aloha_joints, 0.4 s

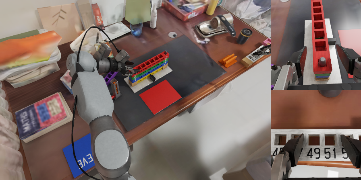R joints -115 -36 18 51 121 -8 -45, 573 -670 32, 57 9 -82, 16 -99 0, 64. L joints -30 -71 67 -24 -59 6 81, 718 75 137, 10 -76 -64, -99 -13 1, 50. Camera 231 308 814, 47 -22 -86, -44 -90 -1
[-0.524, -1.235, 1.165, -0.412, -1.037, 0.096, 1.408, 0.50, -2.012, -0.627, 0.315, 0.899, 2.107, -0.141, -0.784, 0.64]

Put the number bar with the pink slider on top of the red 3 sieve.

[-0.525, -1.235, 1.167, -0.406, -1.035, 0.095, 1.413, 0.50, -2.011, -0.627, 0.315, 0.900, 2.107, -0.141, -0.783, 0.23]
